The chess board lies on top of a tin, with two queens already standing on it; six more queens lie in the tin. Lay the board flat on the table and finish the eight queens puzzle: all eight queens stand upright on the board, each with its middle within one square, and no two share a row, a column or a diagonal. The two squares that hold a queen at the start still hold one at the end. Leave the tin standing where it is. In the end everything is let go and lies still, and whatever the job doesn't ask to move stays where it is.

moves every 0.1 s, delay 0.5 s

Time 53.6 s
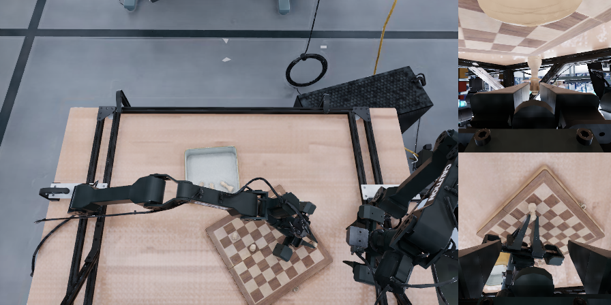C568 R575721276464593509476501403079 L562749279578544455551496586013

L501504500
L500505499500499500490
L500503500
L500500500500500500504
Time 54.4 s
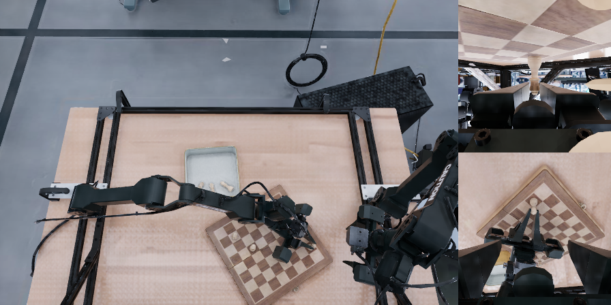C568 R575721276464593509476501403079 L562753279580541456548500588013

L500500500500500500514
L500499500500500500513
L500491501500499501510
L499486501499498502500
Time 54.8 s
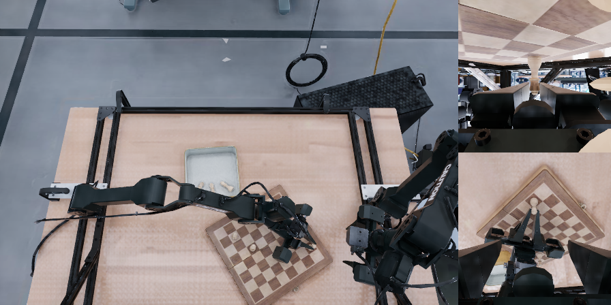C568 R575721276464593509476501403079 L562753279580541456548500588013

L494476504498495506500
L489471508497492510500
L479480512496491514500
L474490516495490515500
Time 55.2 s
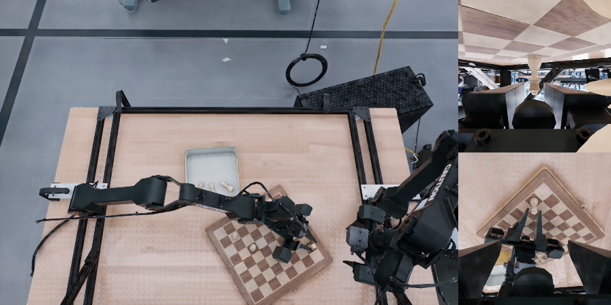C568 R575721276464593509476501403079 L562753279580541456548501588024

L470502518495489516500
L469507519495489516500
L468507519495489515500
L468507519495490515500
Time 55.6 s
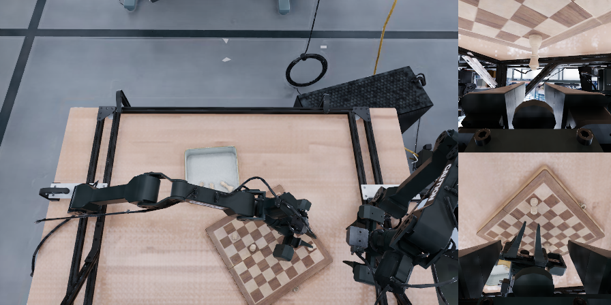C568 R575721276464593509476501403079 L559744281579548461541507591024

L468506519496490515500
L468506520496489515500
L468507519495489516500
L468507519495489516500
